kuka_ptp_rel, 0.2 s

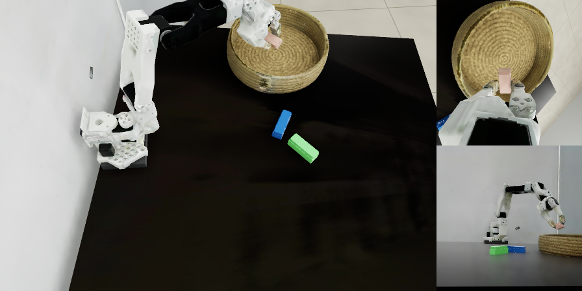R joints -31 20 -16 56 15, 271 163 95, 44 26 -86, 62 61 50, 17. Camera 134 -310 553, 3 47 -88, 100 -7 0

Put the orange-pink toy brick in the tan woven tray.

PTP_REL {A1 -2.60, A2 21.47, A3 -24.30, A4 -0.06, A5 -1.56}
GRIP(0.0)
